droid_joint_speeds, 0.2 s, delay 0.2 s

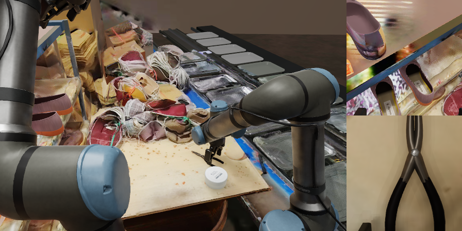R joints -71 -110 -116 -45 90 -24, 528 -263 20, 0 -1 -100, 69 -73 1, 87. L joints -97 -79 -53 -112 127 -50, 366 290 738, 45 56 -70, 79 -62 0, 88. Camera -417 72 910, 83 -11 -54, -14 -99 0

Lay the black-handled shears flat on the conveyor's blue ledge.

[0.00, 0.01, -0.01, 0.02, 0.00, 0.00, 0.49, 0.00, 0.00, 0.00, 0.00, 0.00, 0.00, 0.00]
